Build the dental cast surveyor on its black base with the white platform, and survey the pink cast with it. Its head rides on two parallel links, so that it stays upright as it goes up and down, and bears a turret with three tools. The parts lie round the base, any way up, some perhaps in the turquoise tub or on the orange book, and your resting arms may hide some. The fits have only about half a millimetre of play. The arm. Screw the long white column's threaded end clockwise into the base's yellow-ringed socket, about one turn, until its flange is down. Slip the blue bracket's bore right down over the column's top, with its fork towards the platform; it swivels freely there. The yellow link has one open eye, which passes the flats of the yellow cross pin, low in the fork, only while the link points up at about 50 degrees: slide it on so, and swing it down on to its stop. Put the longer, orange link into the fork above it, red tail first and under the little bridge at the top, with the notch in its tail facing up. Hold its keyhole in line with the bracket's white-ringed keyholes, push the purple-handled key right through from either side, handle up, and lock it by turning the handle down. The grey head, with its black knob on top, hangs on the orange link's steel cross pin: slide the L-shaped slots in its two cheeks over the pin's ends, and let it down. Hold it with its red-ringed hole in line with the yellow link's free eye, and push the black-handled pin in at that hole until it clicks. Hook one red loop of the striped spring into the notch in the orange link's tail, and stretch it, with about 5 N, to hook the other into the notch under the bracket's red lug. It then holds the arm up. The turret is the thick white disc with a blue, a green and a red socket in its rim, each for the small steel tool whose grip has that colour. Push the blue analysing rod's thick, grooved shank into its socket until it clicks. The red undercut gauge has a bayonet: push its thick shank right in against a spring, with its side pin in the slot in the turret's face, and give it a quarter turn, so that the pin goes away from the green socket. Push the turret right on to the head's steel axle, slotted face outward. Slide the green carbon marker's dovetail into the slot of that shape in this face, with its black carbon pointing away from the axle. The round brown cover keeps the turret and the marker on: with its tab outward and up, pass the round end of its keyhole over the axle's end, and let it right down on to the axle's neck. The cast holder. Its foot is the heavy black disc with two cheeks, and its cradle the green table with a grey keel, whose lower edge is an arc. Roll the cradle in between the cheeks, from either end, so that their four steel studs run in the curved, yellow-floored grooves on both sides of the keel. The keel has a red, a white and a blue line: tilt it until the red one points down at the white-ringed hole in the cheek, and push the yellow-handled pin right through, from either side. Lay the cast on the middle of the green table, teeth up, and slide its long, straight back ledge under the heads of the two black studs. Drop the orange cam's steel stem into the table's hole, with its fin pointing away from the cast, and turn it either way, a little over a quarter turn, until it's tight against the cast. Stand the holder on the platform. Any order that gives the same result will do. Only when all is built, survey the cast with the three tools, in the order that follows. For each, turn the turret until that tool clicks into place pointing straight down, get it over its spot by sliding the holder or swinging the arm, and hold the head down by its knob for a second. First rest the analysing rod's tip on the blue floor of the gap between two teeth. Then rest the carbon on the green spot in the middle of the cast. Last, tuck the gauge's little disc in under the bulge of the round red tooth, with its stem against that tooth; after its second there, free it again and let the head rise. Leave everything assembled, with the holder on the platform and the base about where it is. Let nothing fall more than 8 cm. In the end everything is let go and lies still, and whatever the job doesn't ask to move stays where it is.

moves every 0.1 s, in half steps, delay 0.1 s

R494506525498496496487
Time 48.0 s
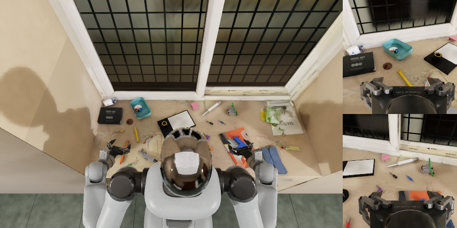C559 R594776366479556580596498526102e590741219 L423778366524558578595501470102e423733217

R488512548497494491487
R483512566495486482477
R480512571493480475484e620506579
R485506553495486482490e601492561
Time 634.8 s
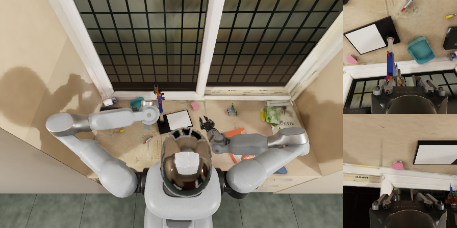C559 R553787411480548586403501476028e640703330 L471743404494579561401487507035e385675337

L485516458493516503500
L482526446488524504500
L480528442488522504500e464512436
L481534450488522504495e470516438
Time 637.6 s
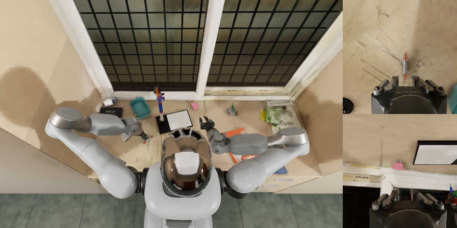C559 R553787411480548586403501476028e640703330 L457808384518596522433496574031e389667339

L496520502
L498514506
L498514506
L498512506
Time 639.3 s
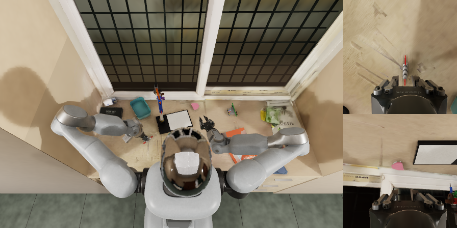C559 R553787411480548586403501476028e640703330 L457814384517596521433495574031e391670343

L499516502
L499520502
L499520504
L501518506
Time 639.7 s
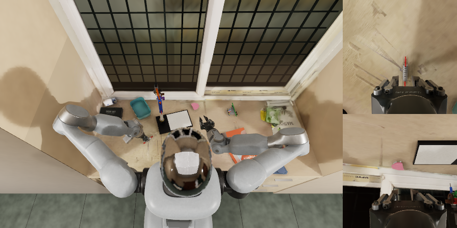C559 R553787411480548586403501476028e640703330 L457817384517596521433496574031e392672345

L499518504
L500512503
L500510500
L500510503
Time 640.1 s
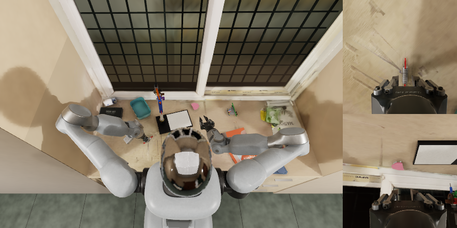C559 R553787411480548586403501476028e640703330 L457820385517596521433495574031e394674347

L500514503
L500510503
L500506500
L500506503
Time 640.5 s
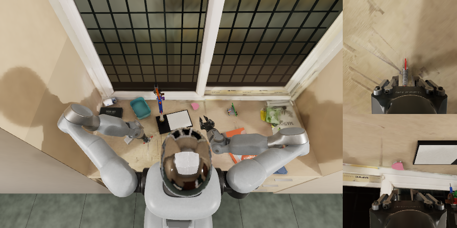C559 R553787411480548586403501476028e640703330 L457822385517596521433495574031e394675348

L502504501
hold
hold
hold
L500500500500502500470
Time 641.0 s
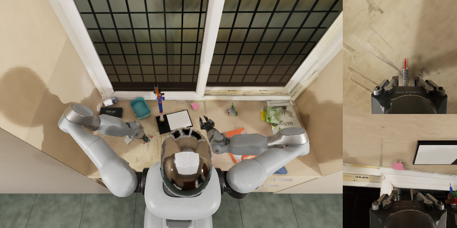C559 R553787411480548586403501476028e640703330 L457823385517596521433495574031e395676348

L500500500500502500470
L500500500500500500481
L500500500500500500489
L498500499500500500489
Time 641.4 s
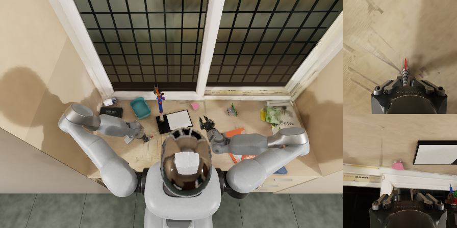C559 R553787411480548586403501476028e640703330 L458823385517596521433495574013e394675348

L498500499500500500489
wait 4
R485496480495502504500 L500470500
R469492461490502508500 L500442500
R457488453482502515500 L510426500497494498490
R464486458477502518500 L516430491492490494490
R473482472484502516500 L517442493492492494490
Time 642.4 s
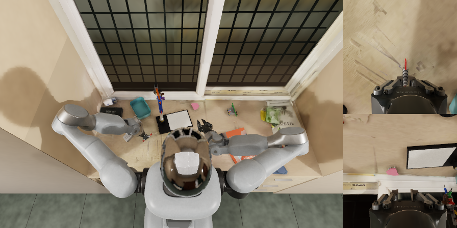C559 R548787404479553582402494479028e640703331 L457814385517596521432496573013e392670344

R479480473483504517500 L526454494487484491490
R475486466475504522500 L537458492481474489490
R476480468474504523500 L544464497479472488490
R479480471474504523500e517494465 L542472500479474488490
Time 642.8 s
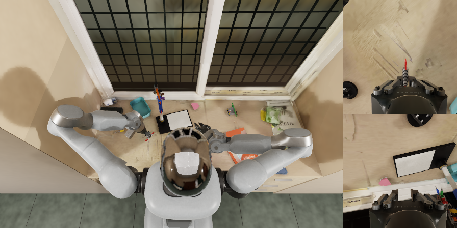C559 R542785395472564571404475484028e642701327 L464802383522597511421510561013e391665340

R479480473474506523504e518496464 L541478497479472488490
R481482475474506523500 L541482497481472489490e525484520
R479484473474504523500 L543486494479472488490e530482523
R484486477474506523500 L544486497479472488490
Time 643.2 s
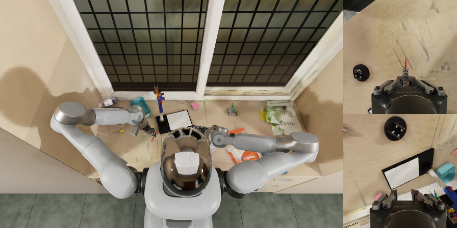C559 R536783388462573558410457495031e645699322 L474798382529596501412526540013e394664343

R485486480474506523500 L545488495479472488490
R485488482474506523500 L548488494479472488490
R484490484474506523500 L551490494479472488490
R484492484474506523500 L553490493479472488490
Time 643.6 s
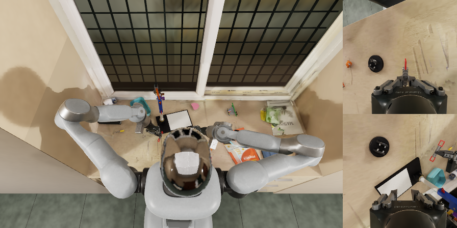C559 R532781382452575545417444506032e647698318 L482795380538592494409538519013e397663346

R483494486474506523500 L557490491479474488490
R483498486472506522500 L563488490479474488490
R482504487473506521500 L567484491481474489490
R480506491476506520500e497518500 L568482489482478490490
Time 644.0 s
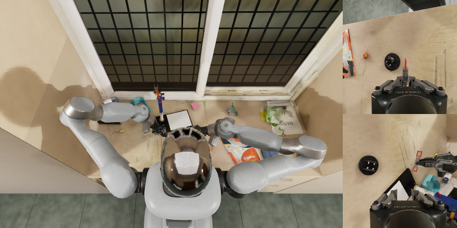C559 R526779377439574530430433524032e647698316 L496792379549586489413548490013e401665350

R484506491484504513500e497518500 L551486489487486494490
R475518497486504510500 L541488490493492495490e504512508
R464526499488502511500 L540486491497494498490e503512507
R464528502490502508500 L540486489495496497490
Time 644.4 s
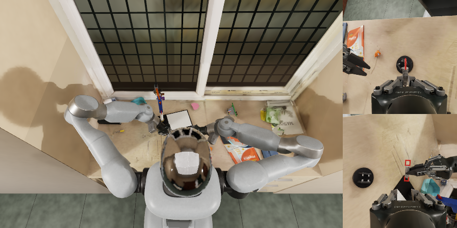C559 R521781375433570523438430534032e646701318 L505789377554583488417550477013e403666353

R483520500492502504500 L525490493
R484516501 L509498497
R487518505
R485516504
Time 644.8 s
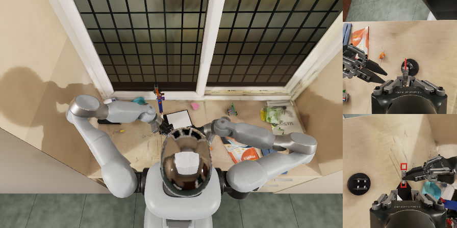C559 R516784376431569521440429538032e644704323 L509788376555583487417551476013e404667354

R489514505
R491512503
R492512501
R492510501
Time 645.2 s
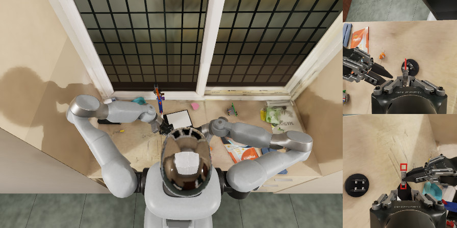C559 R514787377431569521440429538032e642706326 L509788376555583487417551476013e404667354

R492510501
R492508501
R497506500
hold
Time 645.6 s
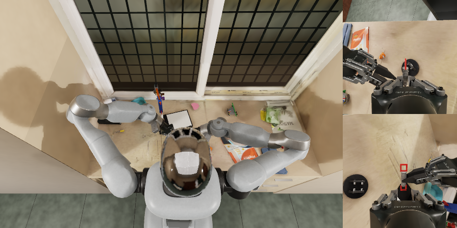C559 R513788377431569520440429538032e641707328 L510788376555583487417551476013e404667354

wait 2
R493510503501500498500
R487516505
R484514501501498498500
R489512502
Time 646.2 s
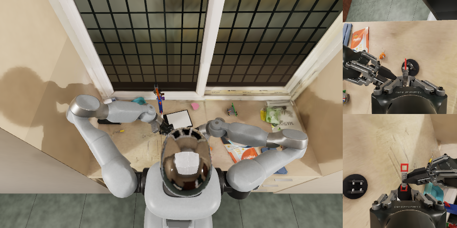C559 R511790377431570521440429538032e640708329 L510788376555583487417551476013e404667354

R491512503
R491512503
R491510503
R491508503
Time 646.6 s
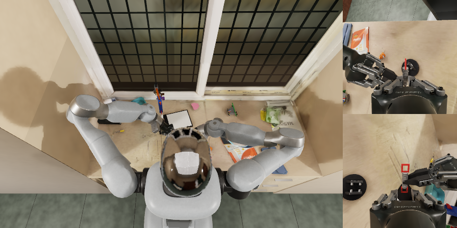C559 R509793378432570521439430537032e638709332 L510788376555583487417551476013e404667354

R491508503
R494506501
R497504500
hold
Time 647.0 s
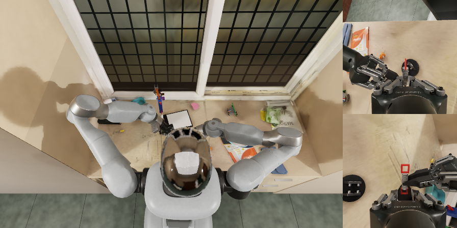C559 R508794378432570521439430537032e637710333 L510788376555583487417551476013e404667354

hold
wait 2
R500500500500500500469
R500500500500500500469
R500500500500500500479
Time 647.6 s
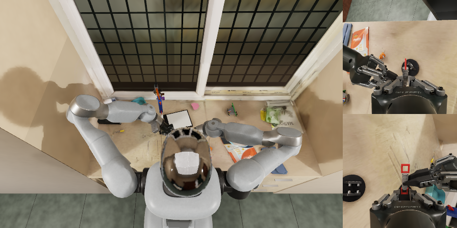C559 R508794379431570521439430537019e637710333 L510788376555583487417551476013e404667354

R501500498500500500485
R501500498500500500485
R500500500500500500485
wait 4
L498500499500500500514
L498500499500500500511
L500500500500500500509
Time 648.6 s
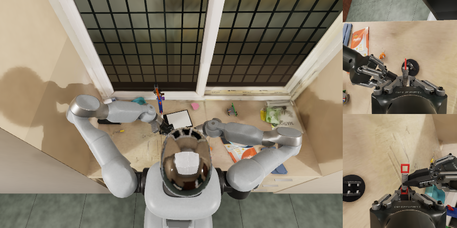C559 R508794379431570521439429537016e637710333 L510788376555583487417551476013e404667354

hold
hold
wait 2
L486482502
L474464506
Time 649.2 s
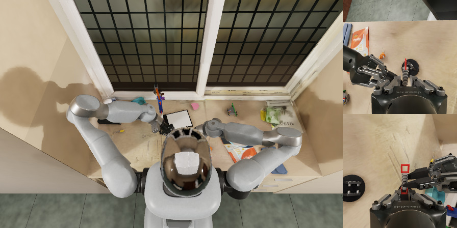C559 R508794379431570521439429537016e637710333 L509787376555583487417551476022e404666353

L467454509
L468454504
L482474502
L493492500e485506490
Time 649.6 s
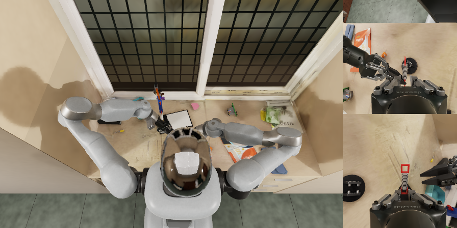C559 R508794379431570521439429537016e637710333 L504780378555583487417551476022e399662348

L498502496e491510496
hold
hold
hold
